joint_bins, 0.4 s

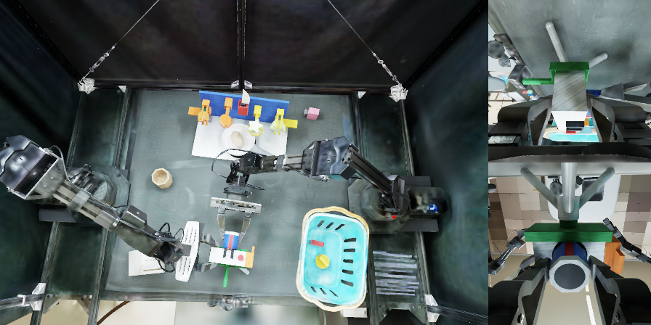R joints -11 43 1 88 92 -135, -133 14 115, -99 11 0, -11 -99 0, 42. L joints -30 2 28 25 31 138, -183 58 133, -7 -56 -83, 99 -11 -1, 40. Camera -192 -20 1043, 30 0 -95, 3 -100 1

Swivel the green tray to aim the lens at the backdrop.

129 128 128 129 127 128 0 128 129 128 130 127 127 0
